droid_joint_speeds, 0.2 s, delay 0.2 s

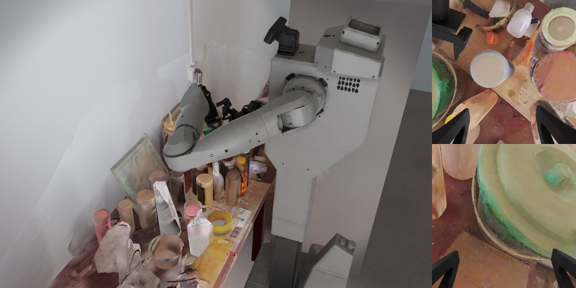R joints 26 -8 0 130 32 -46 27, 439 -235 187, 78 2 -63, 32 -87 37, 89. L joints 71 40 -83 -115 8 15 73, 404 -38 321, -24 -38 -90, -59 79 -18, 64. Camera -231 1540 1373, 31 -77 -56, -93 -37 0

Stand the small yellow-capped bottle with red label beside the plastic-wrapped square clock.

[0.00, 0.00, 0.00, 0.00, 0.00, 0.00, 0.00, 0.01, -0.34, 0.52, 0.17, -0.40, 0.34, 0.32, -0.48, 0.28]
